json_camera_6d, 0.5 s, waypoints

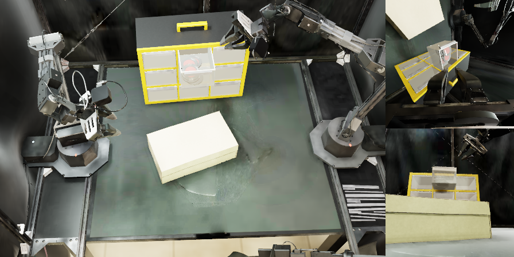R 101 -264 1258, -75 36 55, -66 -42 -62, 24. L -233 -10 1206, 68 25 69, -27 -79 55, 61. Camera 1264, 0 -56 -83
{"right": {"position": [0.101, -0.264, 1.258], "rotation": [-0.007, 0.830, -0.558, -0.659, -0.423, -0.621], "gripper": 0.024}, "left": {"position": [-0.233, -0.010, 1.206], "rotation": [-0.683, 0.556, 0.474, -0.267, -0.794, 0.546], "gripper": 0.061}}

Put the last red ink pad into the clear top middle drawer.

{"done": true}
